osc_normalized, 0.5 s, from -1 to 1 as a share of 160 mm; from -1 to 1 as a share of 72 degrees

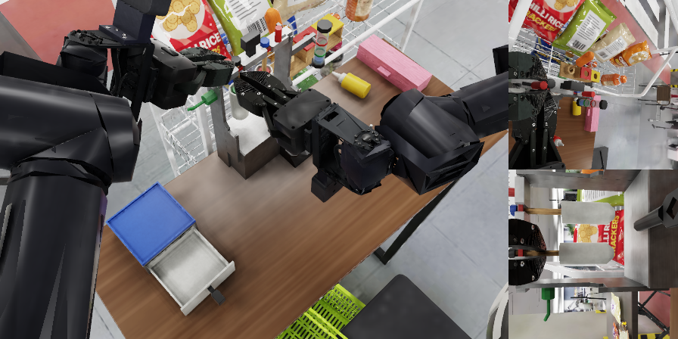R 547 27 240, 98 1 -21, -2 100 -1, 7. L 549 53 295, 14 -81 -57, -98 -17 0, 11. Camera 178 310 774, 38 -31 -87, -65 -76 -1

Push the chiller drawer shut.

[0.001, 0.000, 0.003, 0.000, 0.000, 0.000, 0.50, 0.008, 0.003, 0.003, 0.003, 0.004, -0.003, 0.43]
